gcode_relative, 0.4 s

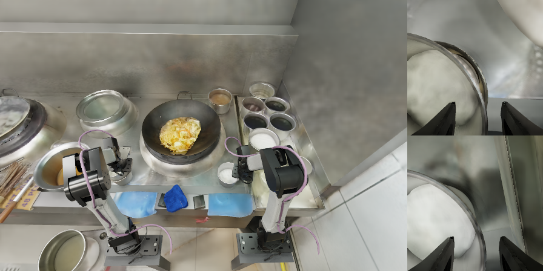R 330 -217 28, 29 1 -96, -26 -96 -9, 38. L 360 386 77, 34 8 -94, -1 -100 -9, 39. Camera -128 -9 917, 64 -2 -77, -2 -100 1

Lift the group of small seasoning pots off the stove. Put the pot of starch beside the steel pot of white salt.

T1 G91 G1 X-0.2 Y0.4 Z0.3 A0.0 B0.0 C0.0 S38.2
T2 G91 G1 X-0.4 Y-0.2 Z0.0 A0.0 B0.0 C0.0 S37.8
